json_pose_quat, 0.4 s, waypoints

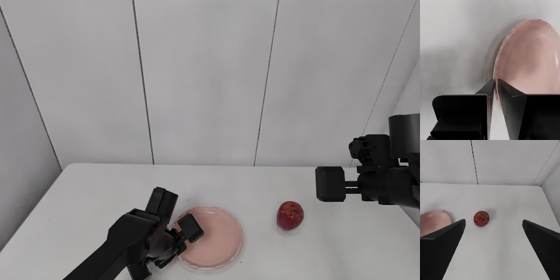R 353 -250 276, 78 0 -63, 1 -100 2, 86. L 356 119 26, 43 -22 -88, 44 -80 42, 4. Camera -27 49 617, 84 -2 -54, -1 -100 3
{"right": {"position": [0.353, -0.250, 0.276], "rotation": [0.005, 0.903, 0.007, 0.429], "gripper": 0.086}, "left": {"position": [0.356, 0.119, 0.026], "rotation": [0.172, 0.930, 0.270, 0.179], "gripper": 0.004}}

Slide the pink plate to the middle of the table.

{"right": {"position": [0.353, -0.249, 0.277], "rotation": [0.005, 0.903, 0.008, 0.429]}, "left": {"position": [0.375, 0.104, 0.026], "rotation": [0.180, 0.928, 0.270, 0.184], "gripper": 0.000}}
